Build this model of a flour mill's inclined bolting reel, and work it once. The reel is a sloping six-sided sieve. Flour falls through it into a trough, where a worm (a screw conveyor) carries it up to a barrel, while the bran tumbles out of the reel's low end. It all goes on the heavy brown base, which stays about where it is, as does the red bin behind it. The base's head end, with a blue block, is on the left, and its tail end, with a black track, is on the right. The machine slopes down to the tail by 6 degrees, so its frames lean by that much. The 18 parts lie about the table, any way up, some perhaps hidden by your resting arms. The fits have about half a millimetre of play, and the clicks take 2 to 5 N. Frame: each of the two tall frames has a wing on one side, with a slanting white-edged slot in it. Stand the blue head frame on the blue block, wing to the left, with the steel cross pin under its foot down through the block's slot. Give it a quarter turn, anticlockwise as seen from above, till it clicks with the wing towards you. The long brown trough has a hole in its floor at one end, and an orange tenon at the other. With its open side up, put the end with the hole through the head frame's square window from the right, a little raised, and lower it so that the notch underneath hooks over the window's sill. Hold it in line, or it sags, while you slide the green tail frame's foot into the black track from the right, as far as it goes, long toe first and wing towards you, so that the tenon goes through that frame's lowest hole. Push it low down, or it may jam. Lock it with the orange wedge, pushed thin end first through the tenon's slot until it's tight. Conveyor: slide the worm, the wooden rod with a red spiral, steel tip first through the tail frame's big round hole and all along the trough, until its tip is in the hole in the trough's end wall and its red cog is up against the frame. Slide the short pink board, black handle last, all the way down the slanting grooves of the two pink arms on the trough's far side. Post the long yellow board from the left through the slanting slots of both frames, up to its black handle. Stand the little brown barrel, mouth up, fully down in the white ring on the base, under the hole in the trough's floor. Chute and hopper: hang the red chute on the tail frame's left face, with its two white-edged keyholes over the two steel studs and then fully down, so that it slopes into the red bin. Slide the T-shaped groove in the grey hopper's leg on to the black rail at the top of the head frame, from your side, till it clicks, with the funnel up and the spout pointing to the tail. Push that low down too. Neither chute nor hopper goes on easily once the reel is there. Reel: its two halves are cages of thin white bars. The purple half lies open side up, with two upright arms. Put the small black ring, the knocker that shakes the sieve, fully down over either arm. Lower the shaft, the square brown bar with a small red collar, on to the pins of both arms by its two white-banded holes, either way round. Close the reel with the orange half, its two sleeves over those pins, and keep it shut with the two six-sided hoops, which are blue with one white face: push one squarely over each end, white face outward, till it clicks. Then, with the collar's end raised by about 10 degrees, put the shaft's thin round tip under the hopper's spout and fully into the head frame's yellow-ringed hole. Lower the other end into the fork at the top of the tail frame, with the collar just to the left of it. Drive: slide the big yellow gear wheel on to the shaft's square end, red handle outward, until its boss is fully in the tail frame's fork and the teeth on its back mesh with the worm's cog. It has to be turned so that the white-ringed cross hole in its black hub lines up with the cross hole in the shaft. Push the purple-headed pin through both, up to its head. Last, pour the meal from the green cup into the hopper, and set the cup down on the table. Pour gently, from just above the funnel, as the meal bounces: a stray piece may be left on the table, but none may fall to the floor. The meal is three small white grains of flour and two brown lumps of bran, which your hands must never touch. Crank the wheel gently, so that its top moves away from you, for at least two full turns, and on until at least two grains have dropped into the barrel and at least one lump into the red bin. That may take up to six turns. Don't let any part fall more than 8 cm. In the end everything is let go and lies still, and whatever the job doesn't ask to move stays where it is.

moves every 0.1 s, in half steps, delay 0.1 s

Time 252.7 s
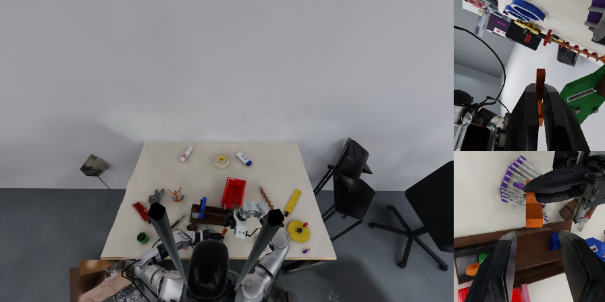C549 R501728327450585485414449501032e550691302 L496742320596524515476541588005e417719287

hold
R494514496
R488526495
R488528495
R486522497
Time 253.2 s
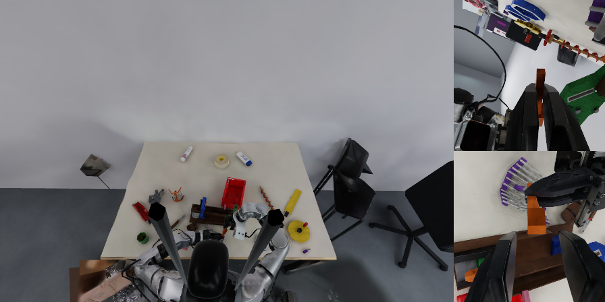C549 R499731326450585484414449501032e550692302 L496742320596524515477541588005e417719287

R488518497
R488516497
R490516499
R490514499
